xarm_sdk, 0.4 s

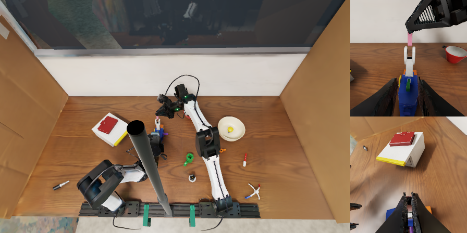R 479 69 193, -5 88 -48, 97 -7 -23, 9. L 352 79 154, 97 0 -22, 0 -100 0, 25. Camera -91 -44 1017, 55 2 -83, 1 -100 -1
right.set_servo_cartesian([478.9, 69.0, 193.1, -154.5, -58.1, 64.0])
right.set_gripper_position(82)
left.set_servo_cartesian([351.8, 79.2, 153.8, -178.8, -77.1, -1.2])
left.set_gripper_position(214)

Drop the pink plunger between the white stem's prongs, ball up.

right.set_servo_cartesian([473.6, 68.8, 174.6, -154.0, -57.8, 63.5])
right.set_gripper_position(0)
left.set_servo_cartesian([351.9, 79.1, 153.9, -178.2, -77.1, -1.9])
left.set_gripper_position(224)
